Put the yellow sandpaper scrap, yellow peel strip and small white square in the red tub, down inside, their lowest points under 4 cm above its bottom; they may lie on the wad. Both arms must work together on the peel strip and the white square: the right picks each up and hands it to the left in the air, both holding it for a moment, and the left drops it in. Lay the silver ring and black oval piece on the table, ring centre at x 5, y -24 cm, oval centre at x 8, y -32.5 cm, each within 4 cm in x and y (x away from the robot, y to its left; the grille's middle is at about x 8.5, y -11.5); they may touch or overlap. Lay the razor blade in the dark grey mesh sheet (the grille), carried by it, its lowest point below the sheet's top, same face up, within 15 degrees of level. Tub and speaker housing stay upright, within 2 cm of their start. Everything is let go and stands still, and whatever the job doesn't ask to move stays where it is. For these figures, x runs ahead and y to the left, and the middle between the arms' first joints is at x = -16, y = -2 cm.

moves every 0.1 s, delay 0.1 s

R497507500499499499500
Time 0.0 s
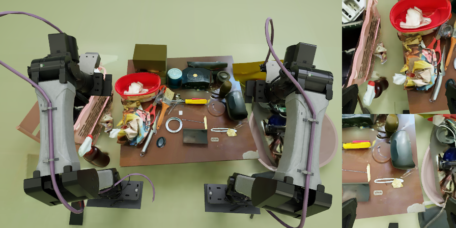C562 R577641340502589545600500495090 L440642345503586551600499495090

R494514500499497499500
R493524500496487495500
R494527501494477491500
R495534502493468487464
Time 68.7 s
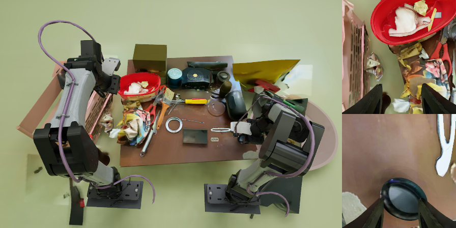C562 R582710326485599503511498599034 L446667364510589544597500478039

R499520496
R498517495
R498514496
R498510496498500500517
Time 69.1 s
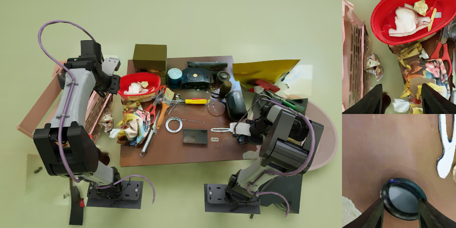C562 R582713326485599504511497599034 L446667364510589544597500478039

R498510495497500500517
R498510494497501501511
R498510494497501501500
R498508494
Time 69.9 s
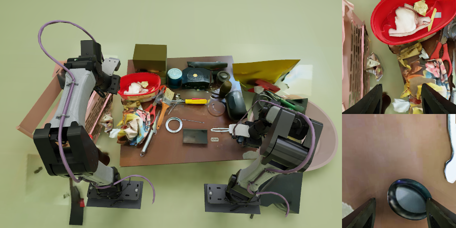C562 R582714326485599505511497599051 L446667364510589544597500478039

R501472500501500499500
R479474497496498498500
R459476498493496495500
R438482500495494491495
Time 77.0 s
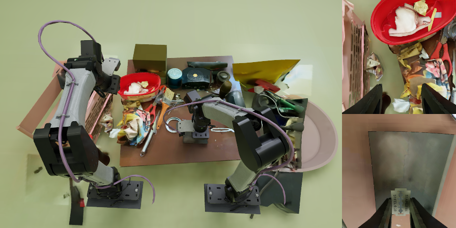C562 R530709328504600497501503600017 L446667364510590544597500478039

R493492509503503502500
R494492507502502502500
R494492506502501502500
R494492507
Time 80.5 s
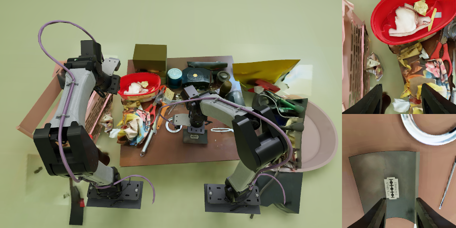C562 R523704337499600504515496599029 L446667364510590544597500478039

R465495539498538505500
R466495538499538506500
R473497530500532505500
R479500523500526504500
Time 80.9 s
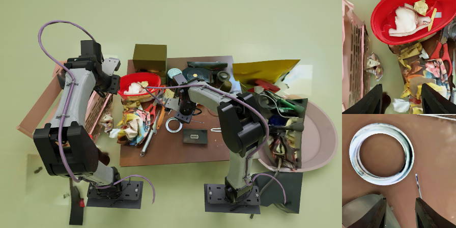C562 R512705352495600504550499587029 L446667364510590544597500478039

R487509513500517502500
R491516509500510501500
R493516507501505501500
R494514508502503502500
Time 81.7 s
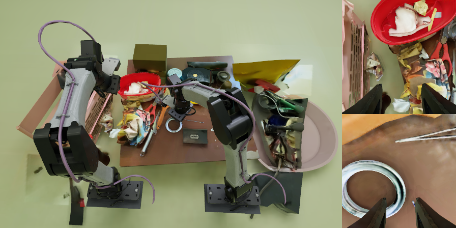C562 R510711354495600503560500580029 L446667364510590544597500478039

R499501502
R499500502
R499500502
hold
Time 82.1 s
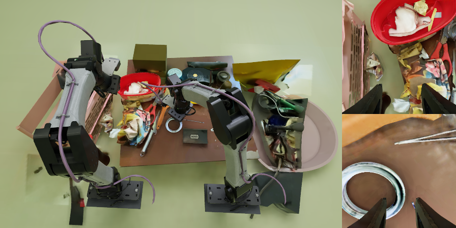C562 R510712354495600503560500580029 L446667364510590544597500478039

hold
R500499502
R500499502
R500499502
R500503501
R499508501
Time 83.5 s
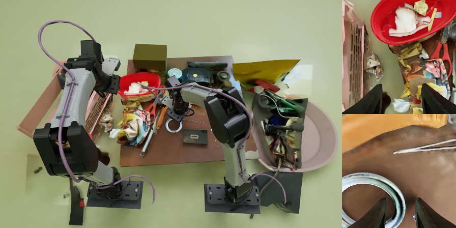C562 R509715355494600505560500580029 L446667364510590544597500478039

R503503497499500499495
R502502498500500500495
R501501499500500500494
R500500500500500500494
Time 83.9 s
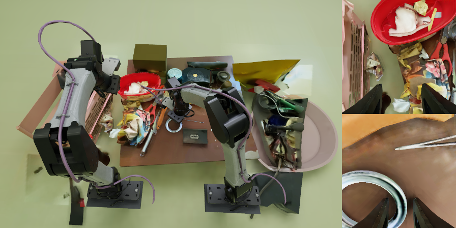C562 R509716354495600504560500580022 L446667364510590544597500478039

R500499500500500500494
R500499500500500500494
R500499500500500500494
R500499500500500500494
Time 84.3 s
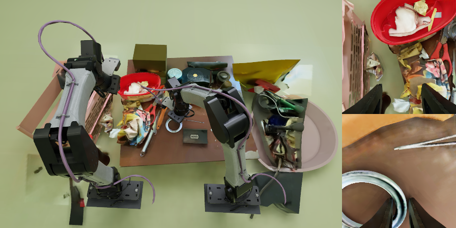C562 R509716354495600504560500580013 L446667364510590544597500478039

R500499500500500500495
R500499500500500500495
R500499500500500500495
R500500500500500500495
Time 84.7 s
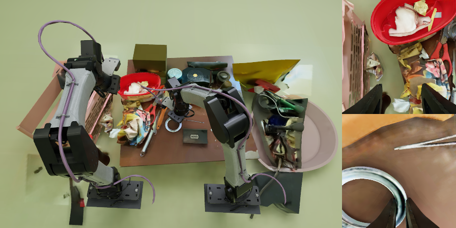C562 R509716354495600504560500580009 L446667364510590544597500478039

R500499500500500500495
R500499500500500500507
hold
hold
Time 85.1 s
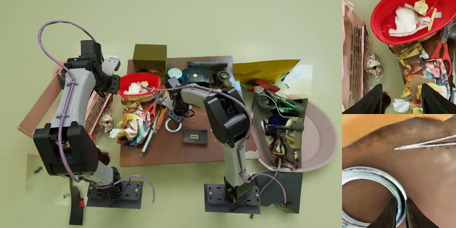C562 R509716354495600504560500580009 L446667364510590544597500478039

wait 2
R500495500
R500490500
R500481500
R501473500
R501462500
R499452502503500502500
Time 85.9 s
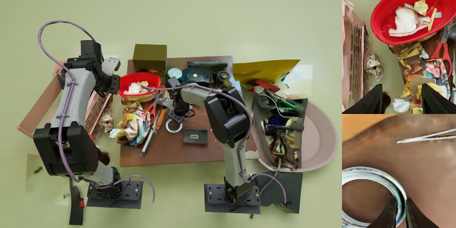C562 R510714353496600502560501580009 L446667364510590544597500478039

R500443502503500502500
R502440500
R521454491
R541469482
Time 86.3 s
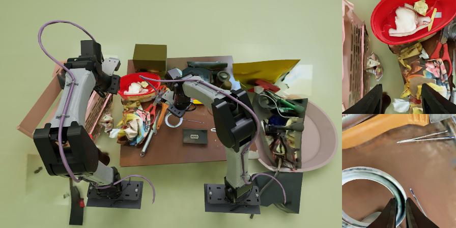C562 R511698353494600505560499580009 L446667364510590544597500478039

R561489471
R572501469
R572508470
R567508475502495501500
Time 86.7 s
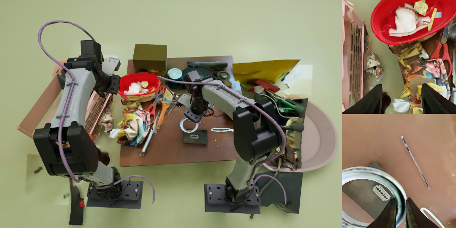C562 R536700340498600500564502577009 L446667364510590544597500478039

R564507478504494503500
R563507479505493503500
R556507481505493503500
R549506483505492503500
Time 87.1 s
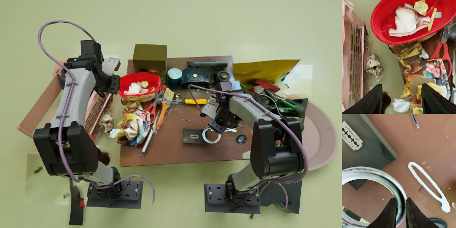C562 R558703331498600500565501576009 L446667364510590544597500478039

R531512491505492503500
R517518496504492503500
R505519502504493503500
R499517505504494503500
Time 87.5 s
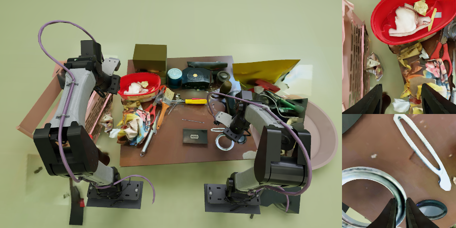C562 R565708328497600502562501578009 L446667364510590544597500478039

R498511506503496503500
R498506506503497502500
R498502504502498502500
R498501502502499502500
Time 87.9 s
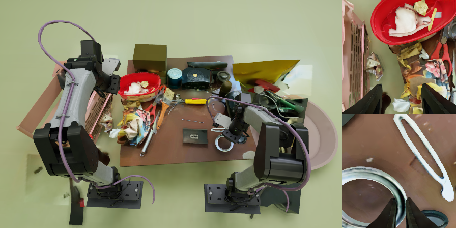C562 R565710329497600504560499580009 L446667364510590544597500478039

R498501500
R498501500
R498500500
hold
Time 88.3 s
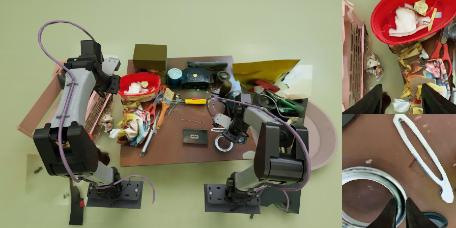C562 R565711329496600504560499580009 L446667364510590544597500478039

hold
hold
hold
hold
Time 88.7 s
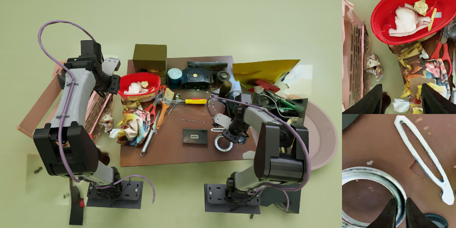C562 R564711329495600504560500580009 L446667364510590544597500478039

R500506500
R500513499
R500515499
R500515501
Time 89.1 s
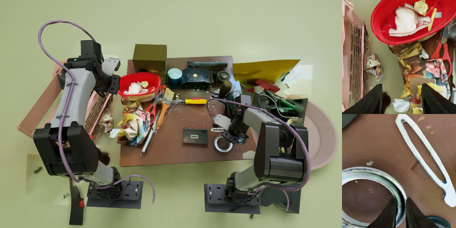C562 R564713328495600504560500580009 L446667364510590544597500478039

R500510503
R500505503
R500503503500500500514
R500502501499500500513
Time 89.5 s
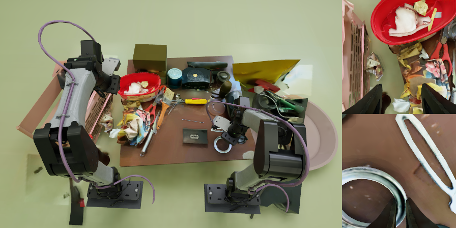C562 R564715329495600505560499580013 L446667364510590544597500478039

R500502500499500500508
hold
hold
hold
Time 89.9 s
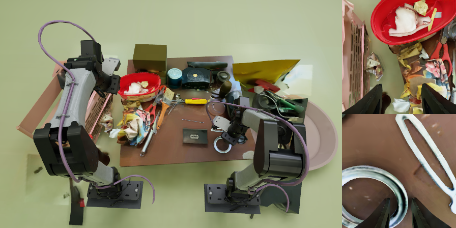C562 R564716329495600504560500580021 L446667364510590544597500478039

R501492506504500500500
R501484511508500499500
R501474507505500500500
R500466502501500500500
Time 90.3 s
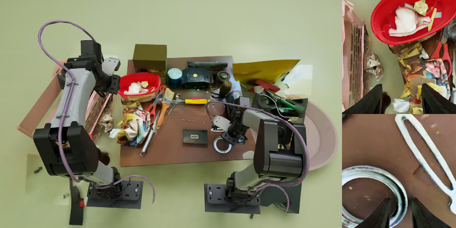C562 R564713330495600507560497580021 L446667364510590544597500478039

R500448497
R499432493496500500500
R499427490496500500500
R499430486495500500500
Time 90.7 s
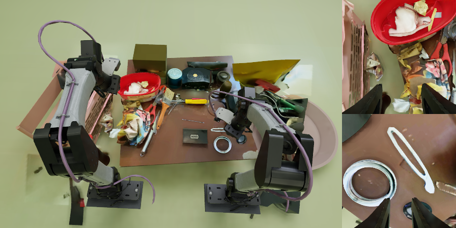C562 R565692334495599511560494580021 L446667364510590544597500478039

R498451481493500501500
R498467479492500501500
R498482482494500501500
R499489487496500500500
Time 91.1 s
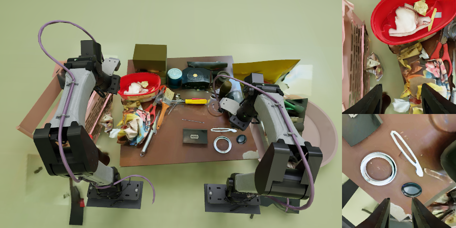C562 R564683330495600505560499580021 L446667364510590544597500478039

R499492492
R500491496
R500491498
R500491499
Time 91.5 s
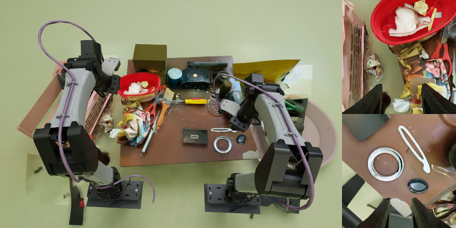C562 R564683329494600503560501580021 L446667364510590544597500478039

R500493499
R500495499
R500498499
hold
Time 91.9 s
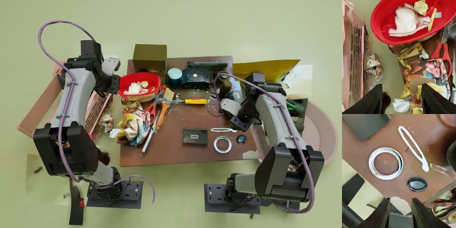C562 R564681329495600504560500580021 L446667364510590544597500478039

hold
hold
hold
hold
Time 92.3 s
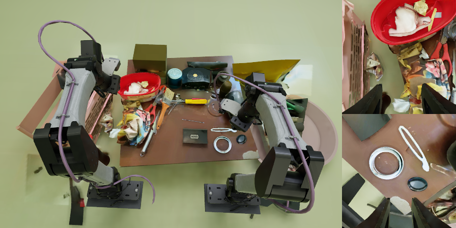C562 R564681329495600504560500580021 L446667364510590544597500478039

hold
hold
hold
hold
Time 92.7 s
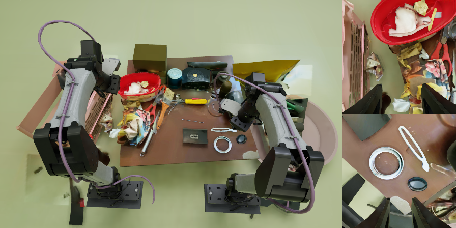C562 R564681329495600504560500580021 L446667364510590544597500478039

hold
hold
hold
hold
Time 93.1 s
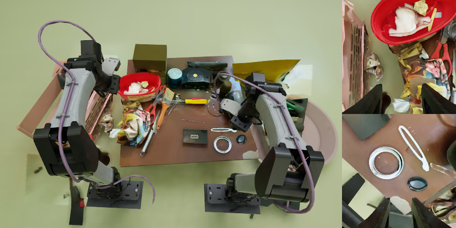C562 R564681329495600504560500580021 L446667364510590544597500478039

done
